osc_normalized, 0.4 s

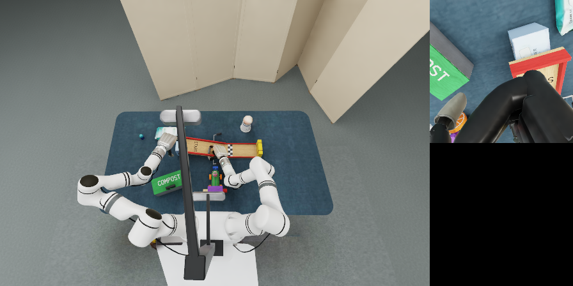R 438 26 59, 1 85 -52, 100 -2 0, 18, tips -16 98 114, -34 119 143, -32 80 87, -42 81 67, -56 83 55. L 425 214 214, -2 -20 -98, 95 -32 5, 90, tips -1 75 138, 9 157 144, 18 80 84, 35 78 77, 50 82 63. Camera -43 -29 1260, 43 1 -90, -2 -100 -2

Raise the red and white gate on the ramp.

[-0.107, -0.454, 0.197, -0.037, 0.321, -0.040, 0.08, -0.011, -0.018, 0.035, 0.001, 0.050, 0.013, 0.000, 0.000, 0.000, 0.000, 0.000, 0.000, 0.000, 0.000, 0.000, 0.000, 0.000, 0.000, 0.000, 0.000, 0.000, -0.86, 0.000, 0.000, 0.000, 0.000, 0.000, 0.000, 0.000, 0.000, 0.000, 0.000, 0.000, 0.000, 0.000, 0.000, 0.000]
